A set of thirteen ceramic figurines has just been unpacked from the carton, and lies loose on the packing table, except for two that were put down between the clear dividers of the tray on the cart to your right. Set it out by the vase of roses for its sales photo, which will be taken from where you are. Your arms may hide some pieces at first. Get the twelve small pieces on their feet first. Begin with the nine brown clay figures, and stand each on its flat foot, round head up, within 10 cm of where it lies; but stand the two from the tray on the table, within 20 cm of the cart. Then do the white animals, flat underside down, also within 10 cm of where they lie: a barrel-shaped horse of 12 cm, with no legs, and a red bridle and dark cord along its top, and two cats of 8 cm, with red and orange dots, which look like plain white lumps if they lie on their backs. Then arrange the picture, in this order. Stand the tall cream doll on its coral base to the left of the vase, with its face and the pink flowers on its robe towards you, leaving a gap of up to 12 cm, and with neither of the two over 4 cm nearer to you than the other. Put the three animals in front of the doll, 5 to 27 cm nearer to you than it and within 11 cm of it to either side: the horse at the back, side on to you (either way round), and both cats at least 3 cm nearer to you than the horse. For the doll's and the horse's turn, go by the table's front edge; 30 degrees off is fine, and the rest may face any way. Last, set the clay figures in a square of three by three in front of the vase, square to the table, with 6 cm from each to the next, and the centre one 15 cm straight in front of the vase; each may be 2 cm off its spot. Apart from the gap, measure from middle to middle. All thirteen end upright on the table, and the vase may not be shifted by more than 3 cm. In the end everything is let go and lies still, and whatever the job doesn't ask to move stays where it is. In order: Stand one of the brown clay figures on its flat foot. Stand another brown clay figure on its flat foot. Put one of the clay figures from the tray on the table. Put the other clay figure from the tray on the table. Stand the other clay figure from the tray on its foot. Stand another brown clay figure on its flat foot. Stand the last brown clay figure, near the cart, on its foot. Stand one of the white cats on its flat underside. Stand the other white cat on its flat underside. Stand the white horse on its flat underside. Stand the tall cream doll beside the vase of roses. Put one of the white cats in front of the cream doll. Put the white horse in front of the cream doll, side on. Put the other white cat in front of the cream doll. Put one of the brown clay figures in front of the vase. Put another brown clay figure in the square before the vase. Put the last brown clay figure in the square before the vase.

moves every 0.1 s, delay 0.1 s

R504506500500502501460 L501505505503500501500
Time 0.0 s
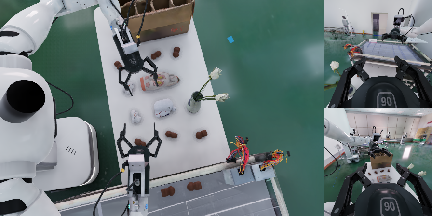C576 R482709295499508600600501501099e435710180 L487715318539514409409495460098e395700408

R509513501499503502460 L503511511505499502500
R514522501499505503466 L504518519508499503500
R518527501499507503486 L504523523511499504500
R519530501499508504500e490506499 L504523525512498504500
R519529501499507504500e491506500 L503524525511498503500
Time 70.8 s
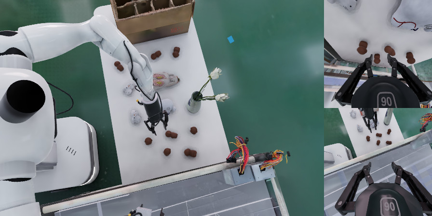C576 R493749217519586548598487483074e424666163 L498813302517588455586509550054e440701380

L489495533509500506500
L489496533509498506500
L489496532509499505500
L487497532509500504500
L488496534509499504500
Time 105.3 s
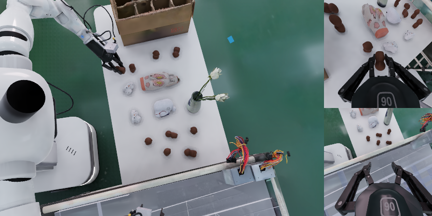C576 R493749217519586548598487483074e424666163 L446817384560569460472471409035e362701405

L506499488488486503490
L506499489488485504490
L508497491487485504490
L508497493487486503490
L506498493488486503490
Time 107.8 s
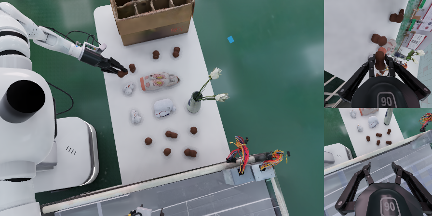C576 R493749217519586548598487483074e424666163 L449814382582555484557421523035e345705393

L493501504487486502490
L492502505487486502490
L493503505487486502490
L494503506487485502490
L494504506487485502490
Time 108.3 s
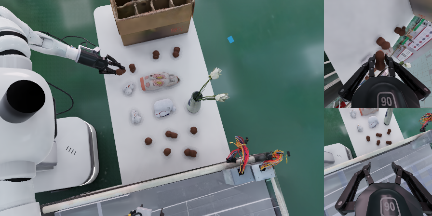C576 R493749217519586548598487483074e424666163 L446815385583556493550433554035e341706389

L494505507487485501490
L494505507487485501490
L494506508487485501490
L495505508487486501490
L495505508487486501490
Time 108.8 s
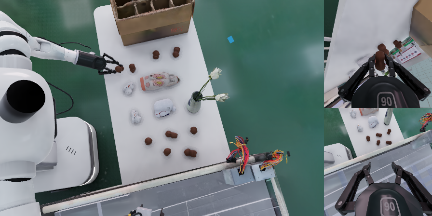C576 R493749217519586548598487483074e424666163 L443817390583556502533449580035e338707386

L494505507487486501490
L493506507487485501490
L494505508487485500490
L494504508487486500490
L494504507487486500490
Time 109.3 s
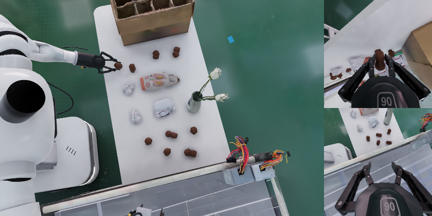C576 R493749217519586548598487483074e424666163 L440819395581558510510470595035e337708384

L494504506486486500490
L495504504486486499490
L496504503487487499490
L497508499488489499490
L499511497490492500490
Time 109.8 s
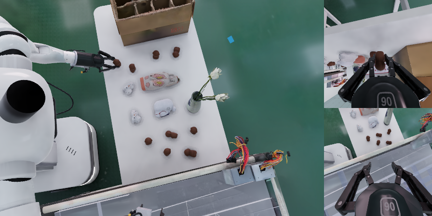C576 R493749217519586548598487483074e424666163 L438822398578560515486494599035e336708383

L500510497493494500490
L500508498496497500490
L498509497
L500508498
L501508497
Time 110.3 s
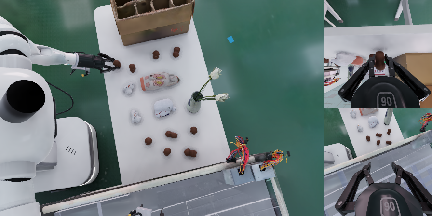C576 R493749217519586548598487483074e424666163 L438826399577561515480500598035e338710382

L501506497
L500502497
L499502497
L499502496
L499502496
L499502497
L499501497
L499501498
L499501498
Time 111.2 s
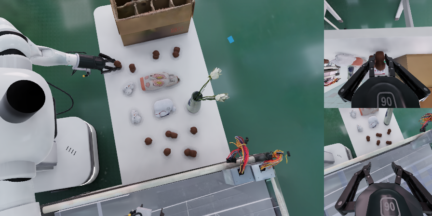C576 R493749217519586548598487483074e424666163 L439827398578561515481500598035e339712381

L499501499
L499501499
L499501499500500500520
L499501499500500500520
L499501500500500500518
L501498502500500499505
L502498502
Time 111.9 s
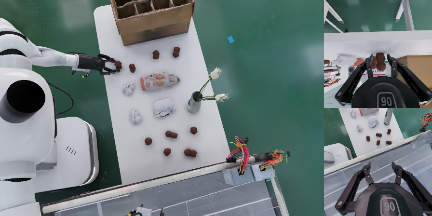C576 R493749217519586548598487483074e424666163 L437828397578561515481501598053e339712381

L503498502
L502498501
L490491499
L480483497
L474481491498500500500
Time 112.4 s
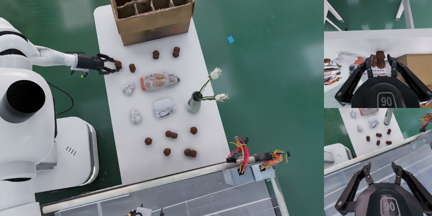C576 R493749217519586548598487483074e424666163 L434825396578561515481501598053e337709382

L475479485495500500500
L485482476493502499500
L497486471493503498500
L506490466493505498500
L509492466493505499500
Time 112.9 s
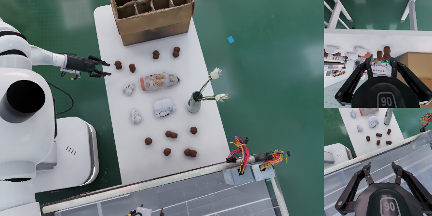C576 R493749217519586548598487483074e424666163 L428817384579561505485512598053e333702384

L513493468494505498500
L515495467494505498500
L516496468494505498500
L518495469494504498500
L518497469494504498500
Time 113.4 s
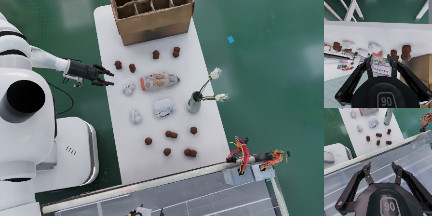C576 R493749217519586548598487483074e424666163 L436814368581558492494522597053e336703387

L519497469494505498500
L520498470494505498500
L520498471495504499500
L520499471495504499500
L521499470494504499500
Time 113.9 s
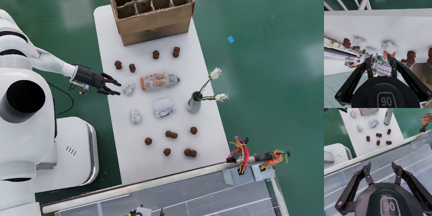C576 R493749217519586548598487483074e424666163 L447812353582554480502532595053e341708388

L522501471495504499500
L523501472495504499500
L523502472495504500500
L523503474495504500500
L524503473495504501500
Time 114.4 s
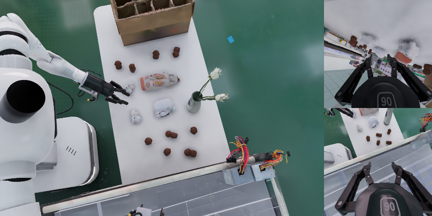C576 R493749217519586548598487483074e424666163 L459813339581550470509540591053e349714388

L524504475496505501500
L525503474495504502500
L525504475496504502500
L525503475496504502500
L525503476496504502500
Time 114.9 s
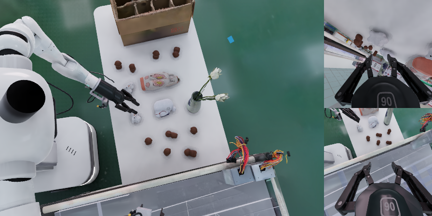C576 R493749217519586548598487483074e424666163 L472814327577550460514548587053e361720389

L525503476496504503500
L525503476497504504500
L526501476497504504500
L526500475496504504500
L527500477497504505500
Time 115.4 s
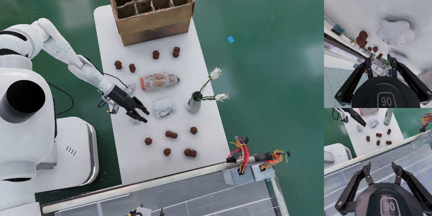C576 R493749217519586548598487483074e424666163 L485815315571551452517554582053e378724390

L527501479499504506500
L528500479501505506500
L528501479503506506500
L529502482507508507500
L526503486509508507500
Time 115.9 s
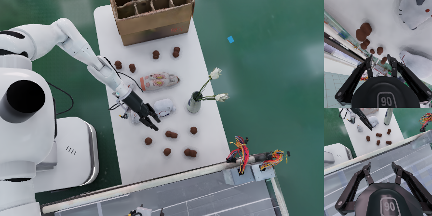C576 R493749217519586548598487483074e424666163 L500816305559561448519552583053e399723389

L518502491507505504500
L513504493509505504500
L513505496511505505500
L519496494510505503500
L509499496505503502500
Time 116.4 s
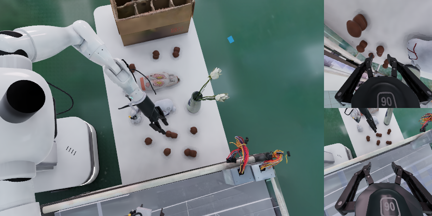C576 R493749217519586548598487483074e424666163 L509816302549574454524540589053e417721384

L506502498507502502500
L504505499510502502500
L509498494509504501500
L508499497508503501500e522493486
L506502498509502501500
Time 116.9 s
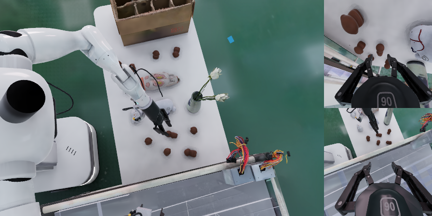C576 R493749217519586548598487483074e424666163 L512817301545581462527528592053e427719377

L504504496511503501500
L505503496509502501500
L503502498505501501500
hold
hold
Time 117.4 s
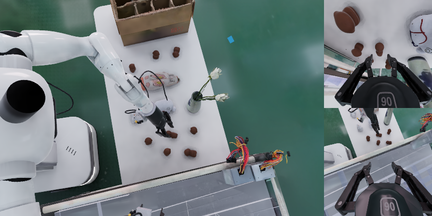C576 R493749217519586548598487483074e424666163 L513818299543585471529517594053e434717370

hold
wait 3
L502506498500499500500
L505512495500498500500
L506515493
L506513493
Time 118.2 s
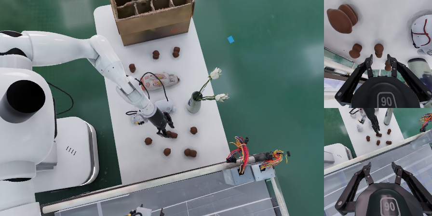C576 R493749217519586548598487483074e424666163 L515822298543586472528517595053e435718367

L505511495
L504509495
L503507496
L502506496
L502507496
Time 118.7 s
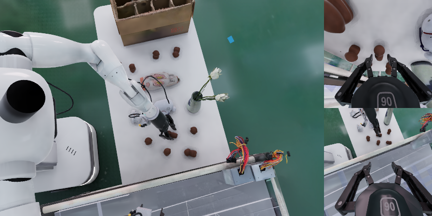C576 R493749217519586548598487483074e424666163 L518826297543586472528517595053e436720363

L502507496
L502506497
L501504497
L500502498
L499500498
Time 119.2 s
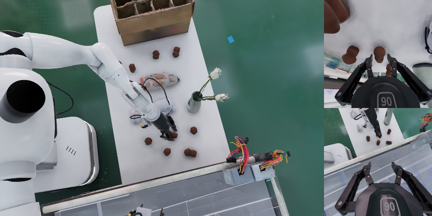C576 R493749217519586548598487483074e424666163 L519828296543586472528517595053e436720361

hold
hold
L499501500500499500460
L500500500500499500460
L500500500500500500460
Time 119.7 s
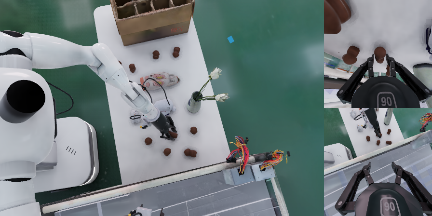C576 R493749217519586548598487483074e424666163 L518829296543586472527517595032e436720360

L501499500500500500468
L501499500499500500468
L501499500500500500468
L502496501
L501492501
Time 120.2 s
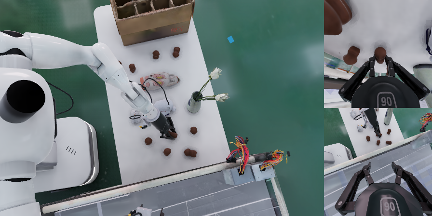C576 R493749217519586548598487483074e424666163 L518829296543586472527517595032e436720361

L501486499
L501483501
L501489501
L500496500
L499500501
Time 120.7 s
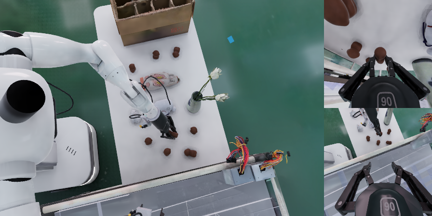C576 R493749217519586548598487483074e424666163 L518823296543586472527517595032e437718363

hold
hold
L499499500496497501490
L499498500493494502490
L498497501489491505490
L497496500486489506490
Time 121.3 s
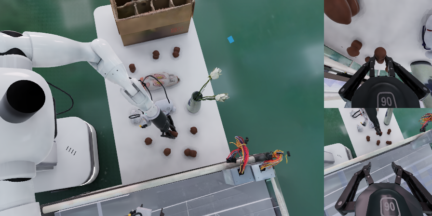C576 R493749217519586548598487483074e424666163 L518822295542584467520527594032e435719365

L497496503486487506490
L494498503487488507490
L495497501486488507490
L496498502486487507490
L494499503487487508490
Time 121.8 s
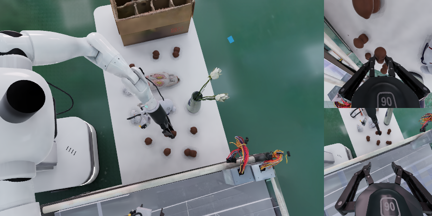C576 R493749217519586548598487483074e424666163 L515821296541580456495550586032e430720372

L494498502487487508490e491500511
L496498502487487508490
L495500503487487508490
L495499502487487508490
L496498502488486508490
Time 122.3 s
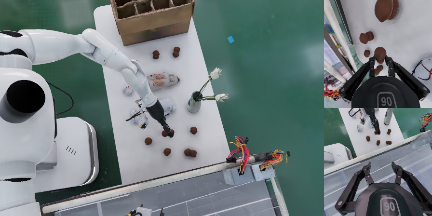C576 R493749217519586548598487483074e424666163 L512820297541575447468566568032e425722376

L496499502488486508490
L496499500488487508490
L497499501488487509490
L498498501488487509490
L497500501488487509490
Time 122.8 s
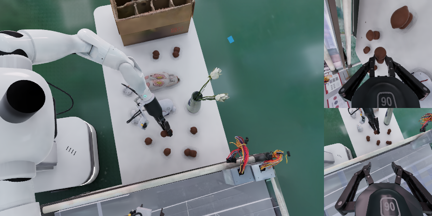C576 R493749217519586548598487483074e424666163 L511819297543569442444571543032e419725377

L495501501488487509490
L496500501487487509490
L498500501488487509490
L498500500488486509490
L498500499488487508490
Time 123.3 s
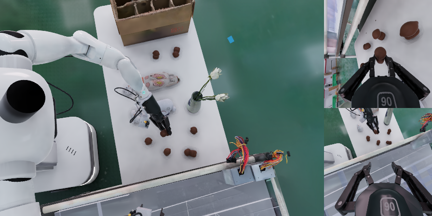C576 R493749217519586548598487483074e424666163 L509819297547563438427567513032e414728377

L498501500488487509490
L499501499488487509490
L499500497488487509490
L499501499488486509490
L500501499488487508490
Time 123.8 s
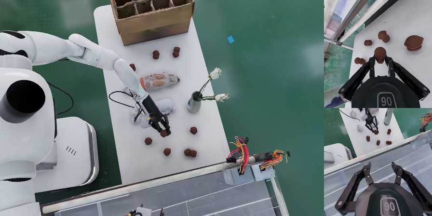C576 R493749217519586548598487483074e424666163 L508819297552558437418553481032e408731375

L500502498488487509490
L501501498488487509490
L501501498488487509490
L500503499488487509490
L501503498489487509490
